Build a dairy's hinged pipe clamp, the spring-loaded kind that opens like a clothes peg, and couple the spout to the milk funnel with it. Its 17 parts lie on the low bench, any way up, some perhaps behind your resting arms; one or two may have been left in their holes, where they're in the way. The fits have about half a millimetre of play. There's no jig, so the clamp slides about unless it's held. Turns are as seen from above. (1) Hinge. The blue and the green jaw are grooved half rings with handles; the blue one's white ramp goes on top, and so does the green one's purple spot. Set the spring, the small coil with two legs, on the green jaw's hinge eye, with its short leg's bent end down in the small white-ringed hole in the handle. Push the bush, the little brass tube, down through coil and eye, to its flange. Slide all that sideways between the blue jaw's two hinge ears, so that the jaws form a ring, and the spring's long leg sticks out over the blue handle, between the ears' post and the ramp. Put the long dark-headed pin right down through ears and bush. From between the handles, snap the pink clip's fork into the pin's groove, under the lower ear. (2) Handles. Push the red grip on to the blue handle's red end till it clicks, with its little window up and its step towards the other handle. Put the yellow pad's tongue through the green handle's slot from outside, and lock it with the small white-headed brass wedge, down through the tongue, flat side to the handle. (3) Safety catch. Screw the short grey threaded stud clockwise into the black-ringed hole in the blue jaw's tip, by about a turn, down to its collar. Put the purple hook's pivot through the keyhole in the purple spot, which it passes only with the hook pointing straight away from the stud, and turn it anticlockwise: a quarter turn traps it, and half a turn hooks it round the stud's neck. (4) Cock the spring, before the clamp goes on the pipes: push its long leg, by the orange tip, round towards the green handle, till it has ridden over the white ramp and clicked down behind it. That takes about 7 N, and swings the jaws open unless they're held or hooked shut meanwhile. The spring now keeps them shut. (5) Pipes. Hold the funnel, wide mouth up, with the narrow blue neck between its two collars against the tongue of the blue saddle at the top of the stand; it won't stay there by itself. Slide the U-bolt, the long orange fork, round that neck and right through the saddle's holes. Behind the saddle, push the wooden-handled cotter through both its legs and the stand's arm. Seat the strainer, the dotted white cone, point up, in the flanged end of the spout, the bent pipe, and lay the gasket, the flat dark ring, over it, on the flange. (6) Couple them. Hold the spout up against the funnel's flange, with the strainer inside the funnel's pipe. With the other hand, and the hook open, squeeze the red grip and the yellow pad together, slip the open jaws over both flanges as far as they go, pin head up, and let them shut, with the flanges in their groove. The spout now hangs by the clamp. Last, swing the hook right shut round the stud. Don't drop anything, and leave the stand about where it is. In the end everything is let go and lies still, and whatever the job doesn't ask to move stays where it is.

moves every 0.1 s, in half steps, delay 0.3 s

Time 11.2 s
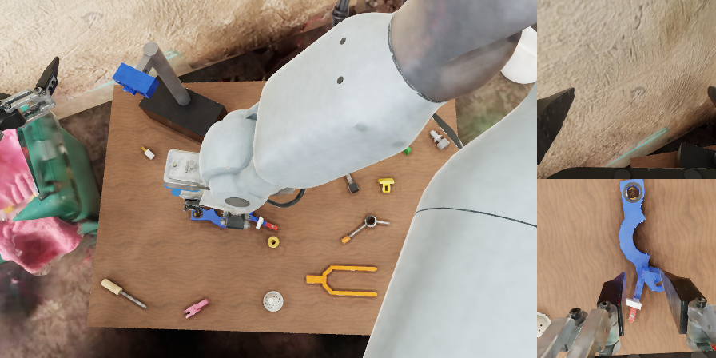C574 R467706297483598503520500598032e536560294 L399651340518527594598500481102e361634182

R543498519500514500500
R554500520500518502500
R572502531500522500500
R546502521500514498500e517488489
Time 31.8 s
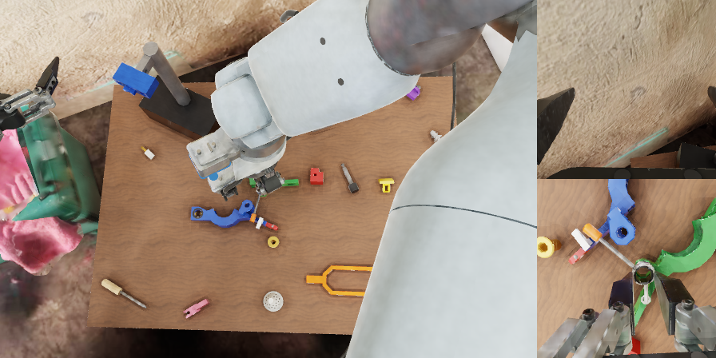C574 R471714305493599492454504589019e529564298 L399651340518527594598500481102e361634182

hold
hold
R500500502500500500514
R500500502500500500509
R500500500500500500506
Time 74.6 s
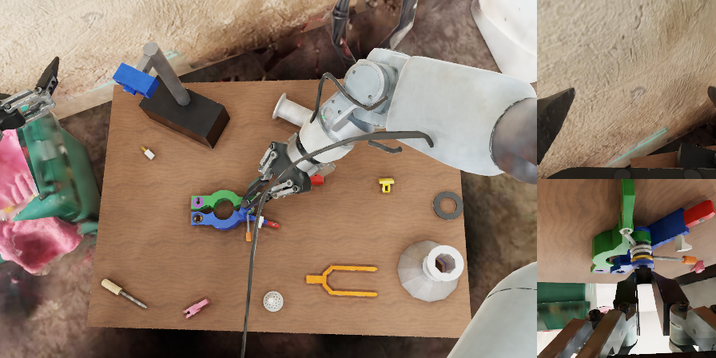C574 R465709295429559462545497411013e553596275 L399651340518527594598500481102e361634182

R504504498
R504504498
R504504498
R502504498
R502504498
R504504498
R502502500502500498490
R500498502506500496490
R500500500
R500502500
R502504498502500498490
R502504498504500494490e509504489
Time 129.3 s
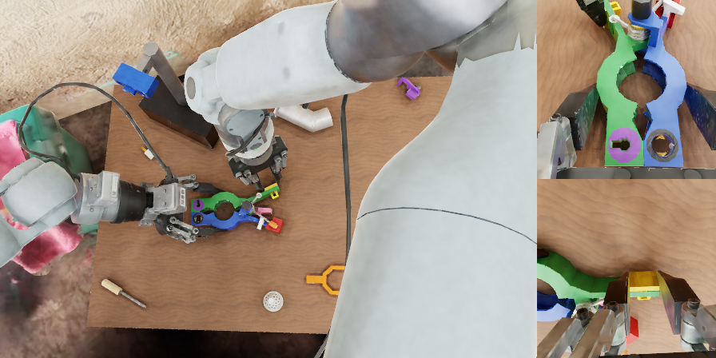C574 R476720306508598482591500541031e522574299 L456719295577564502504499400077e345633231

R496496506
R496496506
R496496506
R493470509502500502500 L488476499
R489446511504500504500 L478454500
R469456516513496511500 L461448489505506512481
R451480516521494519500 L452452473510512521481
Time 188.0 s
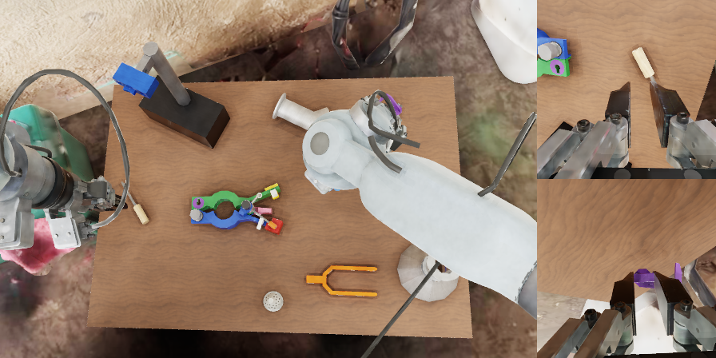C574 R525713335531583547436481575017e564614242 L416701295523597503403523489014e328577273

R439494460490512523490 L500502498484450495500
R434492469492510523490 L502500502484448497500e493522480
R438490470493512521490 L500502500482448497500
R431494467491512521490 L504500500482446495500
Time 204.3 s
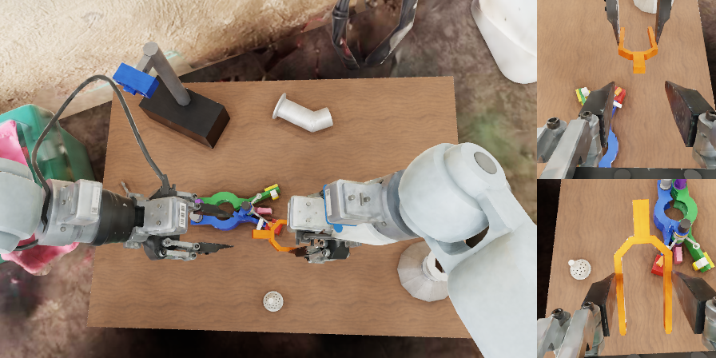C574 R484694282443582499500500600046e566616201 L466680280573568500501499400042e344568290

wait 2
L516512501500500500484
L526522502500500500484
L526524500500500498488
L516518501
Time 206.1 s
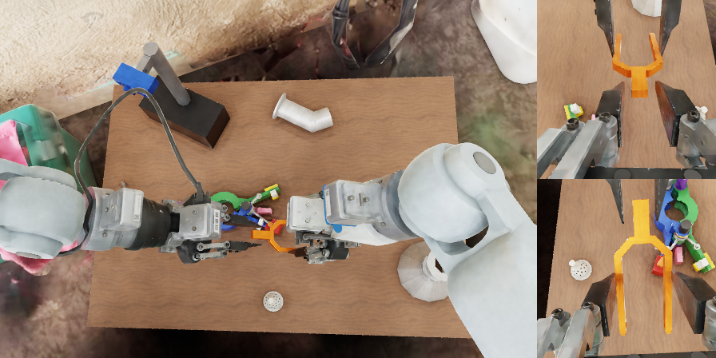C574 R483694282443582499500500600046e567616201 L475688280574567500501499400026e353576294

L500500500500500500485
L500500500500500500489
L500500500500500500489
L500500500500500500489
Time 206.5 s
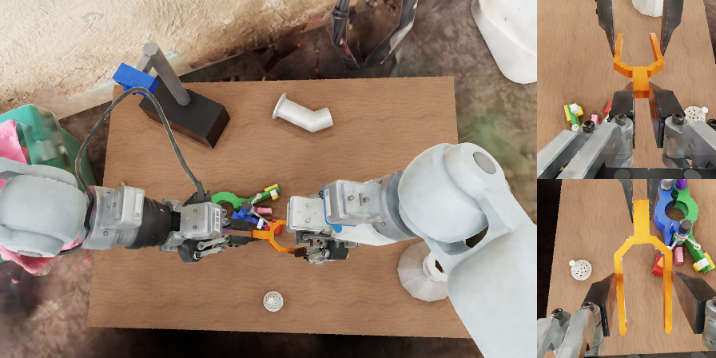C574 R483694282443582499500500600046e567616201 L475688280574567500501498400012e353577294

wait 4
R500500500500500500514
R500500500500500500509
R500500500500500500506
hold
hold
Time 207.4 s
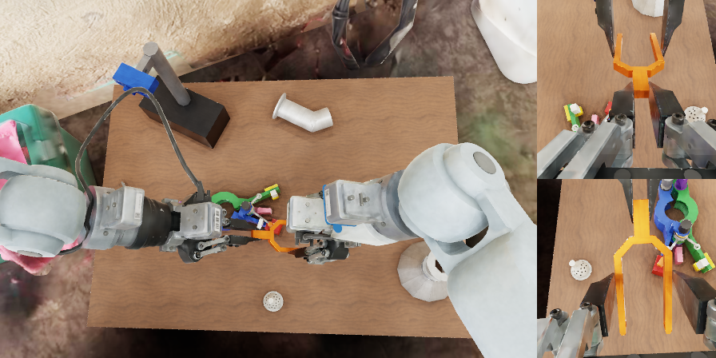C574 R483694282443582499500500600055e567615201 L475688280574567500501498400012e353577294

hold
R510488501
R518474501
R524468502
R524468500
R516482499e518474501
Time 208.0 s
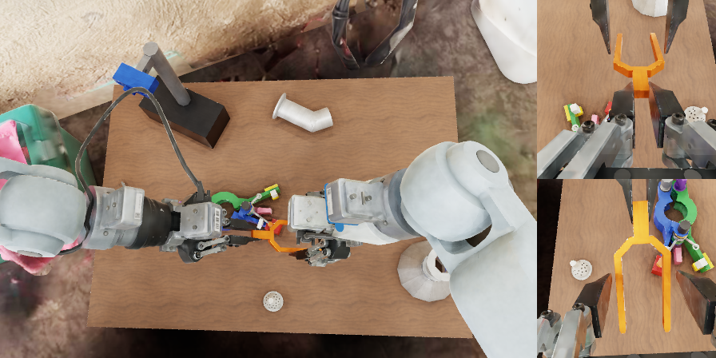C574 R486690282443582500499500600055e568613201 L475688280574567500501498400012e353577294

R506496500e512484503
R500502496
hold
hold
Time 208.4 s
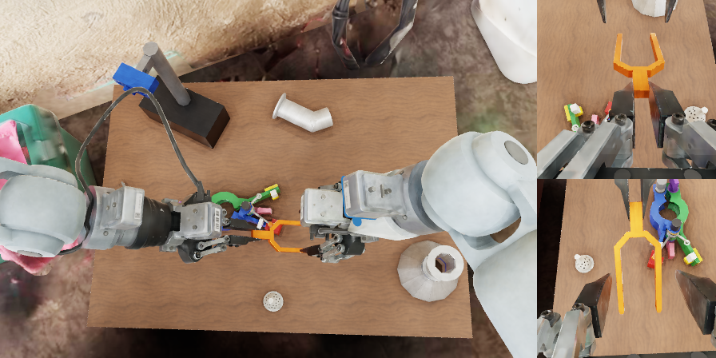C574 R488687282443582500499500600055e571609201 L475688280574567500501498400012e353576293

hold
R512492495512494493500 L472488504504484500490
R524482492525488484500 L443478510506470500490
R515484491517490489500 L455486491500482502490
R513484487517488489500 L459486491502482500490
R527484492525484482500 L444478506506470500490e436510450
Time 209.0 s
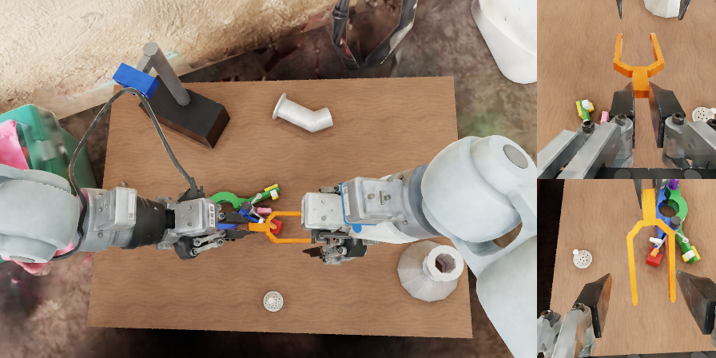C574 R491686282448585505496491600055e573605200 L469686283574567511513502401012e348576291

R515488489515488489500 L455488493500480500490e451510459
R515492487515488489500 L463482491502480498490
R529496490523486480500 L446476506508470495490
R519496487513490487500 L459486493502480498490
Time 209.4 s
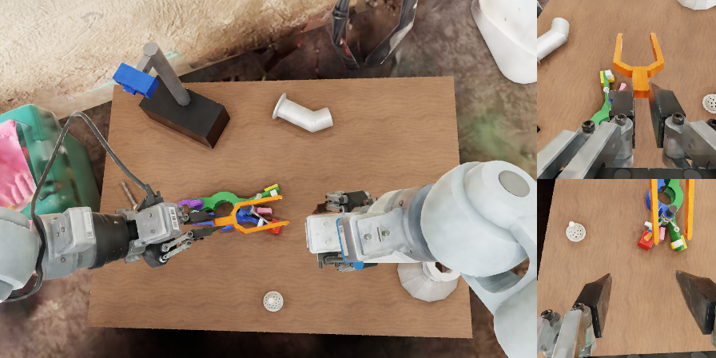C574 R495683280456589513485478596055e578595196 L459683284570566525529505404012e337577282

R517498485513488487500 L459488491502482496490
R533500490521484480500 L442478506507472491490
R519500485513488487500 L454490495502480496490e460510449
R519500485513488487500 L457488493502482494490e462510447
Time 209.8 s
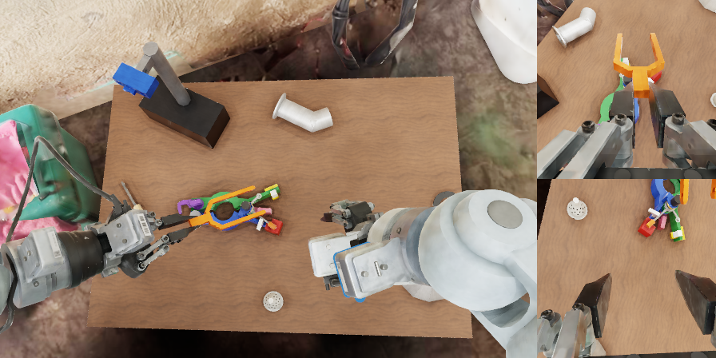C574 R499682280464591521475469592055e580587194 L452679286568563538543509410012e330578275

R531500490521484478500 L446476506509472487490
R519500485511490487500 L458490501504480494490
R517500483511490487500 L460492495501482492490
R531500490521486480500 L444476506509476487490
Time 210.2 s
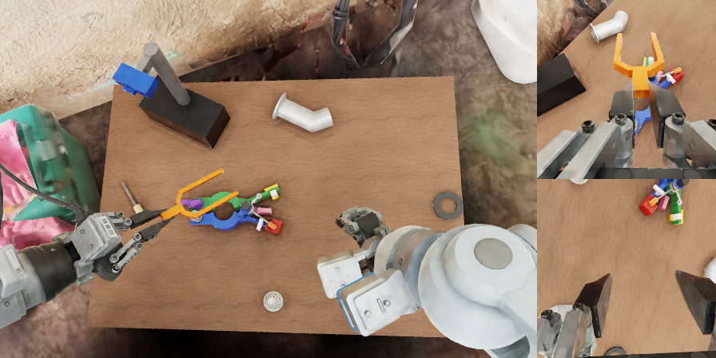C574 R505682278473592530461461584055e581580191 L441675288563556554559510420012e323579265

R517500485513490487500 L454492497504482494490
R521502482511490485500 L456492497505482490490
R531500490519484479500 L444478506511476481490
R519502485511492487500 L452498499505484492490e481504457
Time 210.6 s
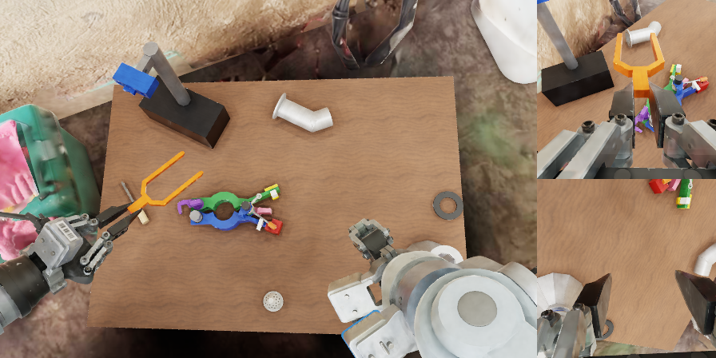C574 R510682276481590539449457575055e580575185 L432671288559548565571509430012e318580256

R521502482509492485500 L452498499505486492490e483504459
R533498490516486475500 L443480510511478481490
R537502481516486471500 L424484509513474479490
R534504477516486471500 L428482507513476481490
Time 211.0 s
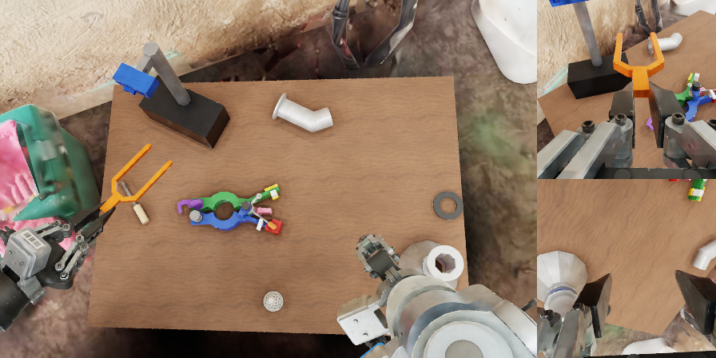C574 R516681274490587548436457564055e579571181 L422667290554537576580504441012e315581249

R532506476514484471500 L454496503507484491490
R534506475514484471500e505482508 L484504499e494504478
R538508477514486469500 Le492500478
R538512473514486469500
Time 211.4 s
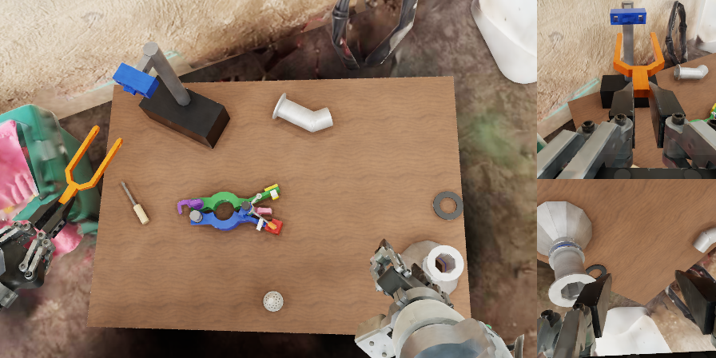C574 R523680272502580559421465550055e579568180 L411664291546526585588499453012e313582244

R534516475512486469500e486516471
R537520479512486467500e474528452
R533522484512490469500
R529524484508492473500
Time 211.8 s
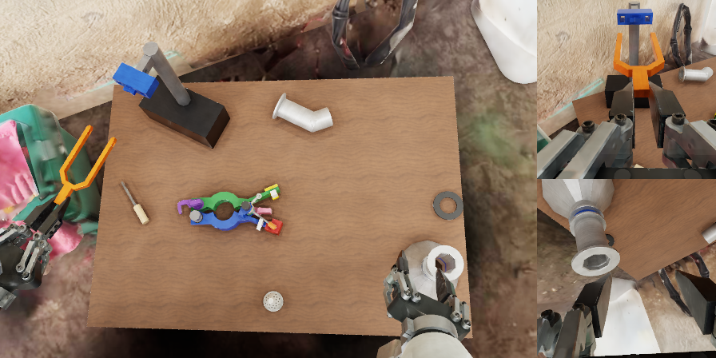C574 R530681269513571569409480537055e578569178 L411664291546525585588499453012e313583243

R521522486507494479500
R516520493503496488500e473526464
R512520497501498492500e476524468 Le495498486
R512514503503500492500 Le495498484
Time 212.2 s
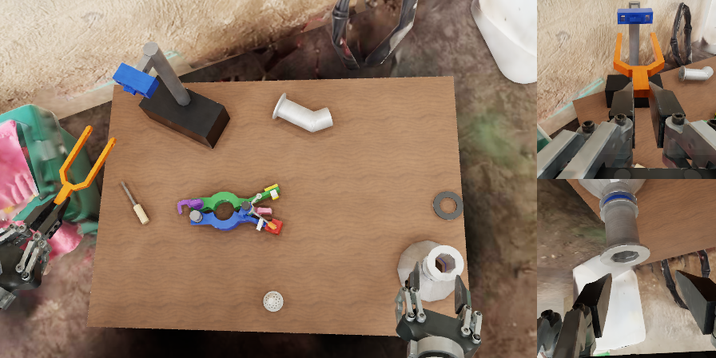C574 R534685267520563575405494530055e574574171 L411664291546525585588499453012e313583242

R510516503502500494500
R510516501502498494500
R508512501502498494500
R506510498
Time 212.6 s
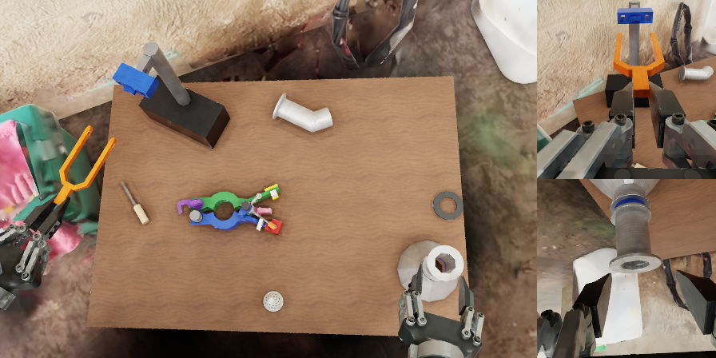C574 R536688267522561576405497530055e571578167 L411664291546525585588499453012e312583241

R504504498e491504491
Re493502490
hold
hold
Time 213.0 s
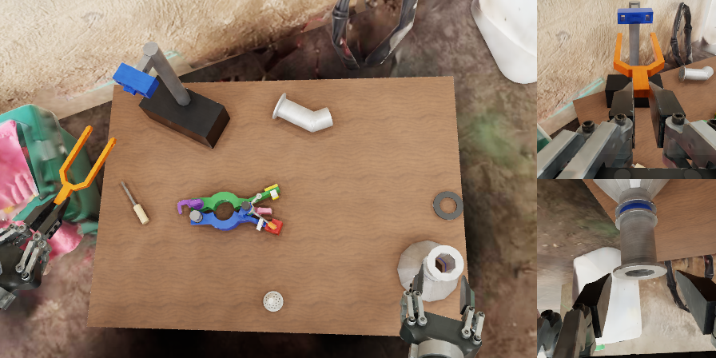C574 R537689268522560577404499529055e570580166 L411664291546525585588499453012e312583240

hold
R505518508
R507532514
R509534515
R507526512
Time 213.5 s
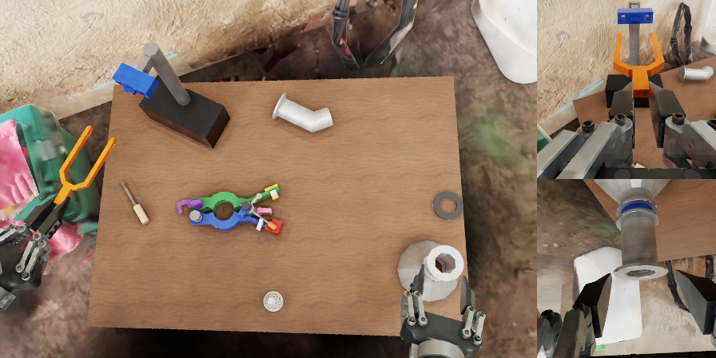C574 R537690268522560577404499528055e569581166 L411664291546525585588499453012e312583240

R503522510
R503518508
R502516506
R502516506
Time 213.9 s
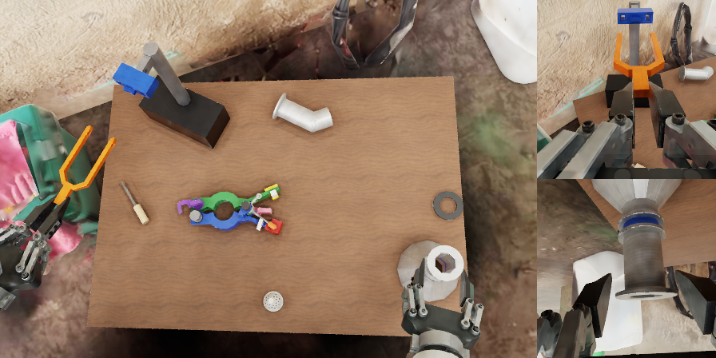C574 R538696271522560577404499529055e567586166 L411664291546525585588499453012e312583240

R500516506
R500516506
R500512504
R500508502
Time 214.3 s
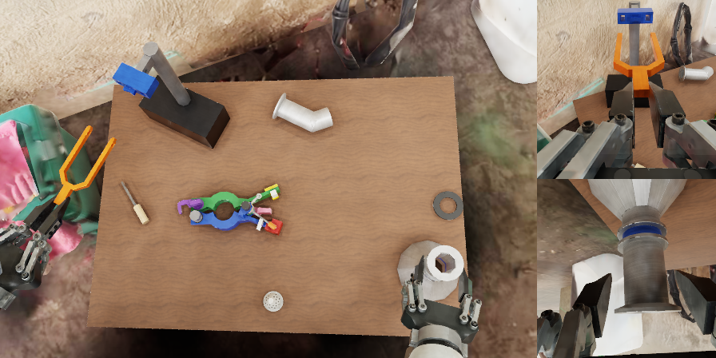C574 R539699272523560577404500529055e566589166 L411664291546525585588499453012e312583240

hold
hold
R500502500500500500466
R500502500500500500466
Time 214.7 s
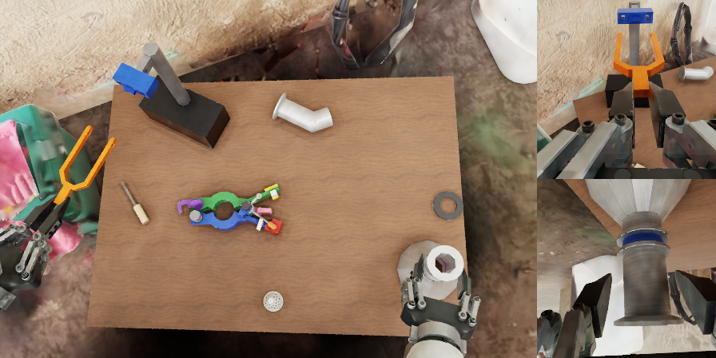C574 R539700273523560577404500529055e565590166 L411664291546525585588499453012e312583240

R500500500500500500476
R500500500500500500488
R500500500500500500488
R500500500500500500488
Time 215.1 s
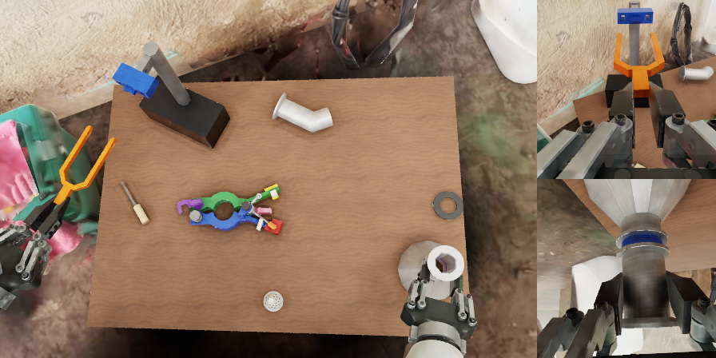C574 R539700273523560577404500529034e566590166 L411664291546525585588499453012e312583240

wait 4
R496480502498502506490
R492460505497504510490
R483464517493506521490
R478484524490508531490
R478488528492508533490
R480490528490508533490
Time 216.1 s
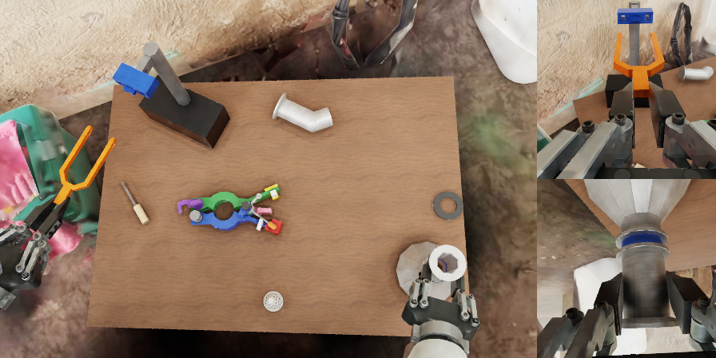C574 R537697273518567572406490533034e569585168 L411664291546525585588499453012e312583240

R480490528488510533490
R480488530488512529490
R480490530488512529490
R478490532486512529490
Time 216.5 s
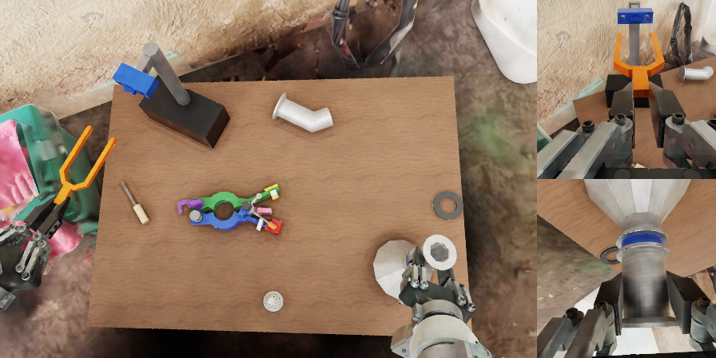C574 R532697277506577563414471543034e573582172 L411664291546525585588499453012e312583240

R482488533486512529490
R480488533488512529490
R484490533488512527490
R486494531486512527490
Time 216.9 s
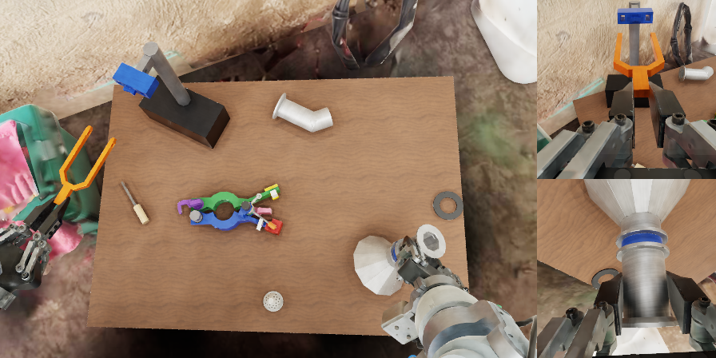C574 R527696280493584553427459555034e574584175 L411664291546525585588499453012e312583240

R486492533486514529490
R488492531486514529490
R488494531486514527490
R488496531484514527490
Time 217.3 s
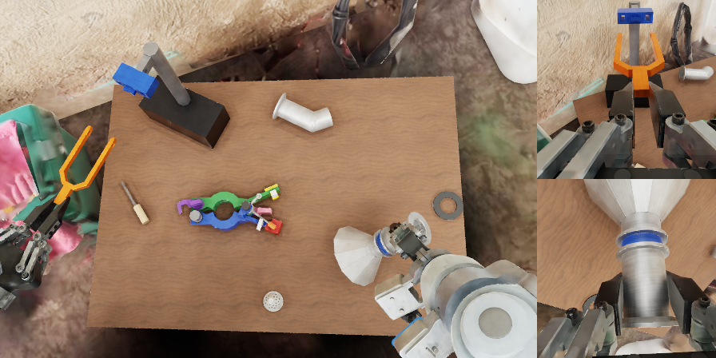C574 R523696284480587545441453566034e574587178 L411664291546525585588499453012e312583240

R486502525482512527490
R490506523482512525490
R493514519480514526490
R495520516478512524490
